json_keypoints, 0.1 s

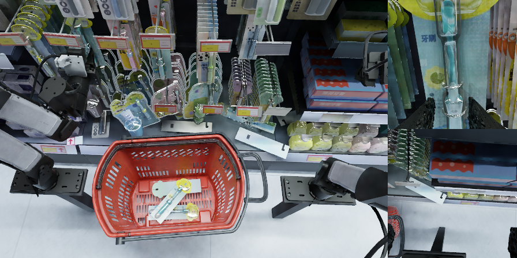R 188 -441 736, 48 0 -88, 2 -100 2, 94. L 336 299 610, 100 -1 10, 0 -100 -7, 31. Camera -206 -25 1222, 45 0 -90, 3 -100 2
{"right": {"points": [130.4, -440.5, 841.3, 187.1, -383.9, 735.3, 189.6, -497.8, 737.1]}, "left": {"points": [217.0, 300.2, 598.3, 336.4, 273.9, 608.1, 336.5, 324.9, 611.7]}}

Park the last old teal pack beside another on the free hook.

{"right": {"points": [130.3, -440.5, 841.3, 187.0, -383.8, 735.4, 189.5, -497.8, 737.1]}, "left": {"points": [222.8, 297.2, 608.6, 341.5, 271.4, 626.1, 341.5, 322.9, 626.6]}}
